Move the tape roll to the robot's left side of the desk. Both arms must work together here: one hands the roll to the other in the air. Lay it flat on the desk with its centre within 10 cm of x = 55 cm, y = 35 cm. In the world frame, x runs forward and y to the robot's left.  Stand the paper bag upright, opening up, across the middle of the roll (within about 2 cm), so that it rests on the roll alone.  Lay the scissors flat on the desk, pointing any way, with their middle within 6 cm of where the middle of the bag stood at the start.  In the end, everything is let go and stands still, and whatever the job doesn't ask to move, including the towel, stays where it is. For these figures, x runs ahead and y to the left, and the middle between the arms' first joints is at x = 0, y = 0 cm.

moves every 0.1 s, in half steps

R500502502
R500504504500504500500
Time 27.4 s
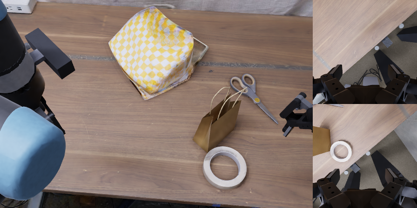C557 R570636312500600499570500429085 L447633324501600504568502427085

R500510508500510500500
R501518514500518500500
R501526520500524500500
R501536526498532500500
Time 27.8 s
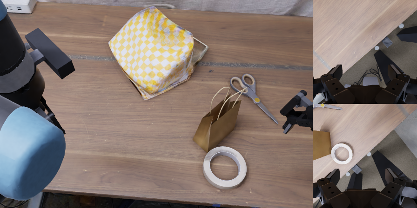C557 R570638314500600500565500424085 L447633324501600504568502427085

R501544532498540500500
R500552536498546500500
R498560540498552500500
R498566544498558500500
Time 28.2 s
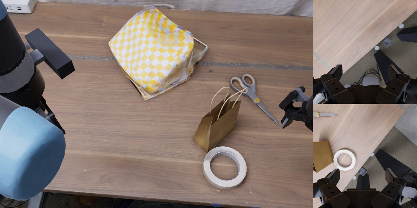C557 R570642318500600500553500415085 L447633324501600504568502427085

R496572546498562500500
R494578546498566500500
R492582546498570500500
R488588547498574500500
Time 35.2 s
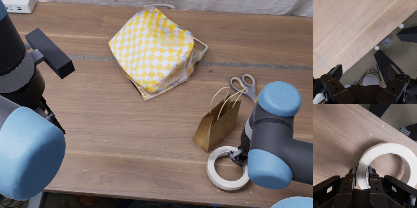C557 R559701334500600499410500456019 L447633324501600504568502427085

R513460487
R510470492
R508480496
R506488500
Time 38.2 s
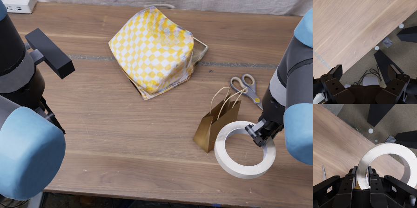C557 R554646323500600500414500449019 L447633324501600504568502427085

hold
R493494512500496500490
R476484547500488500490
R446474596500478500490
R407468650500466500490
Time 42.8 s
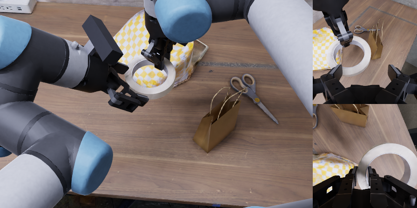C557 R503646373500600500444500417019 L490635347559575530547498412085

L528494503509508488500
L516498501506506494500
L508500500
L504500500
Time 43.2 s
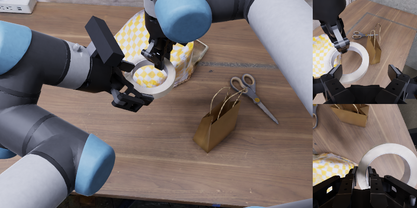C557 R503646373500600500444500417019 L493634348563571531544500410085

hold
hold
L510510504500500500460
L516516507500500500460
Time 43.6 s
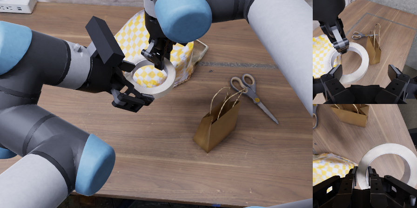C557 R503646373500600500444500417019 L493634348563571531544500410085

L521522511500500500460
L523526513
L523526513500500500472
L519522511500500500487
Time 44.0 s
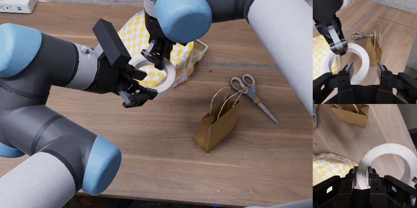C557 R503646373500600500444500417019 L496637349564571531543500410045

L518520509
L516518509
L516518507
L516518507
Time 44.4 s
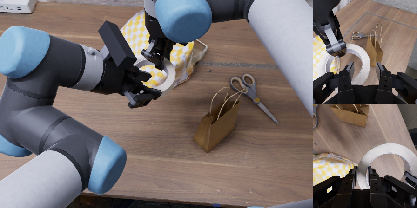C557 R503646372500600500444500417019 L498639350564571531543500410042

L514516507
L514516505
L512514505
L512514505
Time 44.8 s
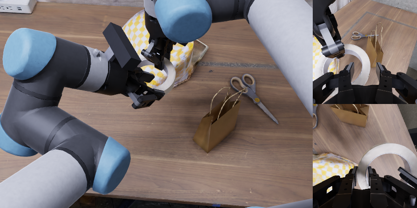C557 R503646372500600500444500417019 L499641351564571531543500410042

L510512504
L510510504
L508510504
L508508504
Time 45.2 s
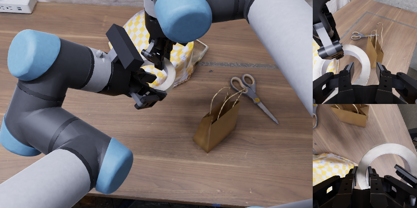C557 R503646372500600500444500417019 L501642352564571531543500410042

L506508504
L506508504
L506508502
L506508502
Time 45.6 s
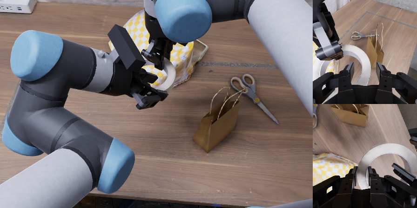C557 R503646372500600500444500417019 L501643352564571531543500410042

L506508502
L506508502
L506506502
L506506502500500500494
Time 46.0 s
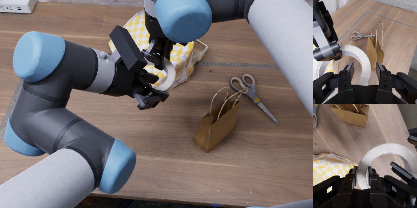C557 R503646372500600500444500417019 L502644352564571531543500410042

L506506502500500500494
L506506502500500500494
L504506502
L504504502500500500493
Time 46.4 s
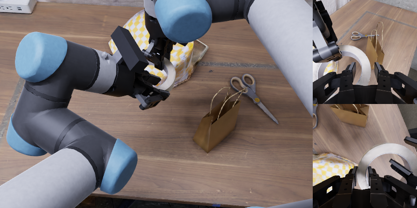C557 R503646372500600500444500417019 L502644353564571531543500410036

L502504502500500500494
L502502500500500500464
L502502500500500500464
L502502500500500500470
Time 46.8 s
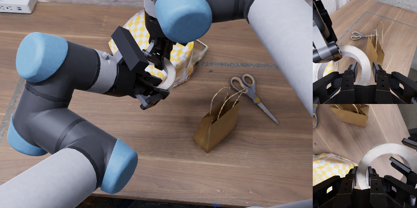C557 R503646372500600500444500417019 L502644353564571531543500410026

L502502500500500500470
L502502500500500500478
L502502500500500500478
L502502500500500500478
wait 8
R500500500500500500517
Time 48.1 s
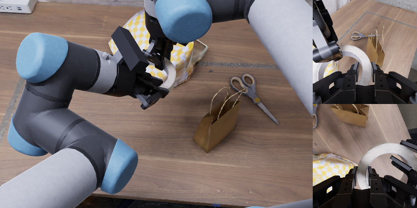C557 R504646372500600500444500417019 L503644353564571531544500410023

R500498500500500500517
R500498500500500500517
R500498500500500500517
R500498500500500500517
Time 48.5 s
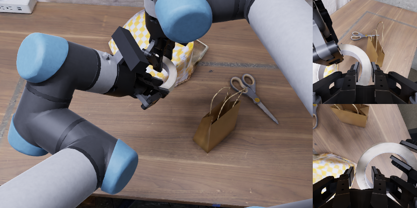C557 R504646372500600500444500417035 L503645353564571531543500410022

hold
R500486500
R500474500
R500462500
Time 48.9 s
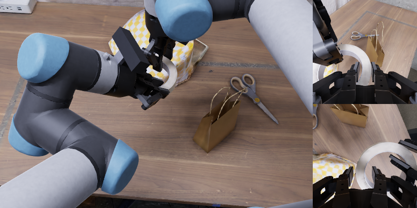C557 R504645372500600500444500417036 L503645353564571531543500410022

R500456500
R500452500
R498452500500500500511
R498450500500500500511
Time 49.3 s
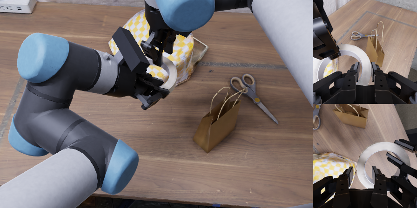C557 R504639372500600500444500417036 L503645353564571531543500410022

R498456502500500500511
R500466502500500500511
R500478502500500500506
R500488500
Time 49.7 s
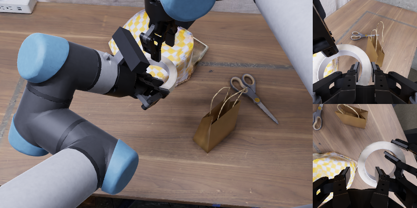C557 R503635372500600500444500417047 L503645353564571531543500410022

R500494500
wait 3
L486512511500498500490
L452550536500492500490
L397606567500482500490
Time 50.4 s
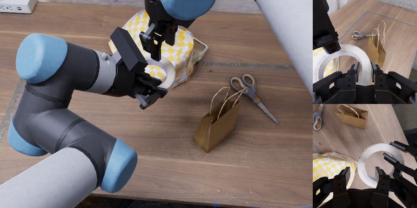C557 R503635372500600500444500417048 L501647354563571532545500411022

L330668588500472502490
L347648575500476502490
L297684567500470502490
L344640543498478500490
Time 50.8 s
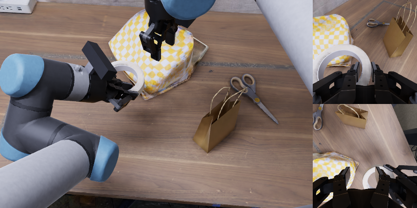C557 R503634372500600500444500417048 L482665364559571538554501416022

L297670527498472500490
L344630513498480500490
L306654495500474500490
L289662471500472498490
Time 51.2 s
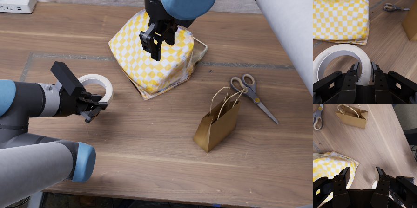C557 R503634372500600500444500417048 L463680367555571543561500421022

L328630470500476498490
L336624455500476498490
L374594458500482498490
L414566466500488500490
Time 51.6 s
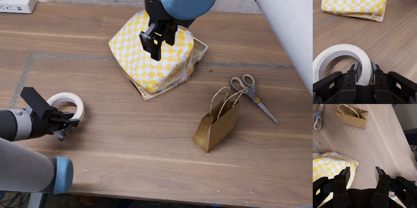C557 R503634372500600500444500417048 L441696363551571549569500428022

L447542476500492500490
L473524485
L488514493
L496508496
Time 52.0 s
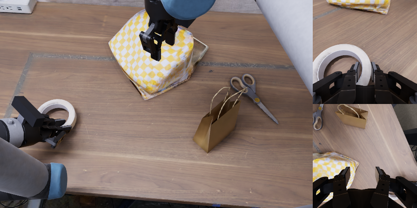C557 R503634372500600500444500417048 L435701361549571551572500431022

L498506498
L500504498
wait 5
L500514500
L500526500
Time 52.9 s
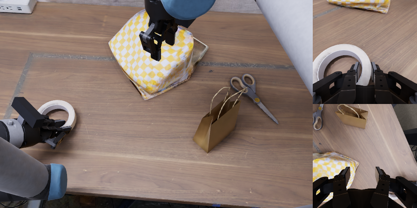C557 R503634372500600500444500417048 L434702360549571551572500431022

L500528500
L500526500
L500522502
L500516502
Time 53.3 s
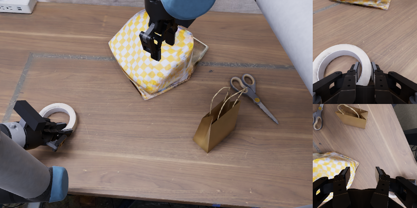C557 R503634372500600500444500417048 L435706360549571551572500431022

L498512502
L498508502500500500525
L498506502500500500525
L498506502500500500525
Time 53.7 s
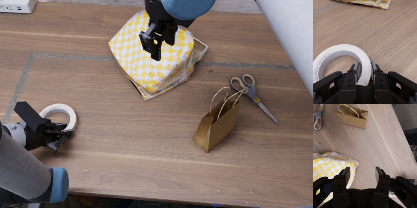C557 R503634372500600500444500417048 L435706360549571551572500430026

L498504502500500500525
L500504504500500500517
L500500504
L500488504500500500522
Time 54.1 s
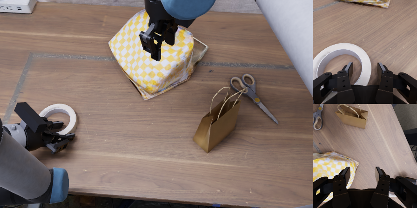C557 R503634372500600500444500417048 L434707360549571551572500430047

L500474504500500500522
L500462504500500500522
L500454504500500500521
L500450504502500500507
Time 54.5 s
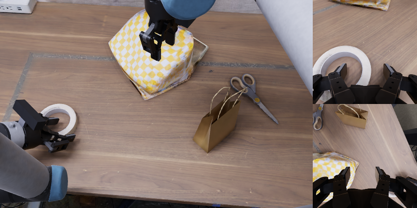C557 R503634372500600500444500417048 L434704360549571550572499430068

L500448504
L500446502
L500446502
L500456502
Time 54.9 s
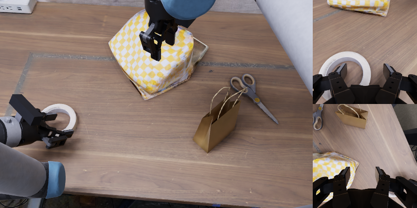C557 R503634372500600500444500417048 L434699360549571551572500430068

L500468502
L500478502
L500486502
L500490502
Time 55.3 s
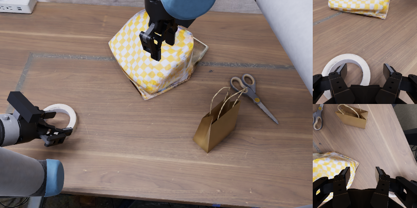C557 R503634372500600500444500417048 L434695360549571551572500430068

L500492502
L500494502
L500494502
L500494502
L500496502
L500496502
L500496502
L500496502
L500496502
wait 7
R517516515500504500500
R564560549500514500500
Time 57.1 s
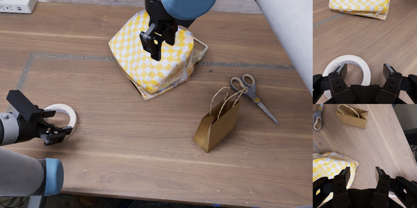C557 R504635373500600500444500417048 L434694360549570551572500430068

R638622592500528500500
R722694626500542500500
R699672607500538500500
R653632575500528500500
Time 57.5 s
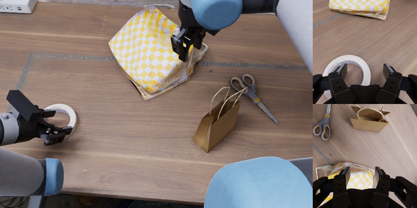C557 R524652385500600500433500426048 L434694360549570551572500430068

R695660569500534500500
R747698561500542500500
R714674547498538500500
R666634531498528500500
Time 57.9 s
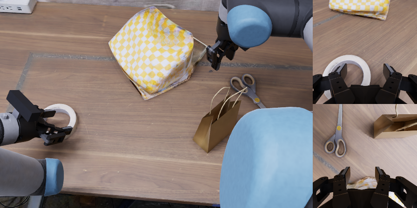C557 R548671393500600500423500437048 L434694360549570551572500430068

R681644514498532500500
R690650502498532500500
R658624497500526500500
R636608492500524500500
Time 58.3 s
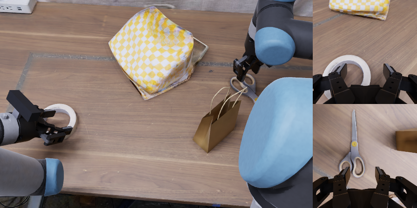C557 R566685394500600500416500446048 L434694361549570551572500430068

R588572492500516500500
R552546494500510500500
R528528497
R514516497
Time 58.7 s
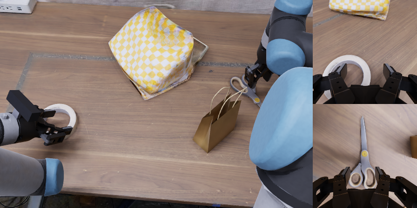C557 R576693393500600500413501451048 L434694361549570551572500430068

R508510500
R504508500
R502508500
R502506500
R502506500
R502506500
R502504500
R502504500
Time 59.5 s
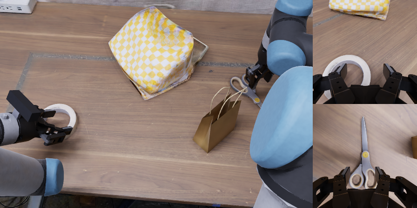C557 R577693393500600500413501451048 L434694360549570551572500430068

hold
L508500502498500502500
L530496509496502502500
L565490517494502504500
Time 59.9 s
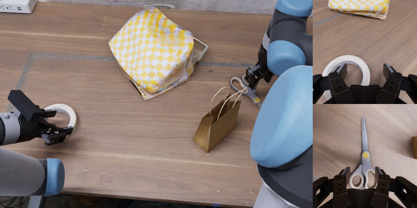C557 R577694393500600500413500451048 L436695361549571550572500430068

L607482525490504504500
L654470531488506507500
L695460529488506509500
L733448522490506510500
